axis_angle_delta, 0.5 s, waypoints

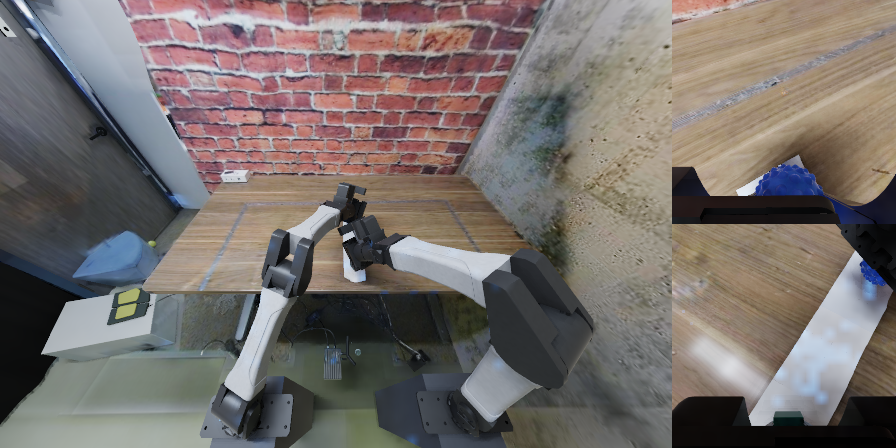R 370 -28 49, 52 32 -79, 52 -85 -1, 22. L 598 -34 46, 69 -40 -60, -49 -87 1, 53. Camera 11 43 624, 70 -1 -72, -1 -100 -1

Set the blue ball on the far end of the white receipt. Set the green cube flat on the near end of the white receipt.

right position: -0.2 -0.2 -2.8; rotation: -0.68 0.71 -0.18 3.3; gripper: 1.2
left position: -0.3 0.0 -1.3; rotation: 0.31 0.90 -0.30 1.6; gripper: 4.7
